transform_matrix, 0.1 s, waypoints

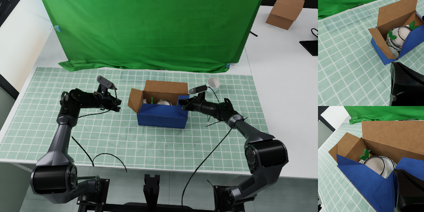R 391 -74 150, 48 70 -53, 57 -71 -42, 0. L 326 213 218, 46 -49 -74, -58 -80 16, 0. Camera -121 29 938, 52 1 -85, 6 -100 3
right matrix: 0.667 0.569 0.480 0.391 0.103 -0.709 0.697 -0.074 0.738 -0.416 -0.532 0.150; gripper: 0.000
left matrix: 0.673 -0.579 0.460 0.326 -0.354 -0.799 -0.486 0.213 0.649 0.165 -0.743 0.218; gripper: 0.000

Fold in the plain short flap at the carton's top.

right matrix: 0.668 0.577 0.470 0.388 0.107 -0.700 0.707 -0.066 0.737 -0.422 -0.529 0.137
left matrix: 0.683 -0.578 0.447 0.326 -0.355 -0.798 -0.488 0.213 0.638 0.174 -0.750 0.217
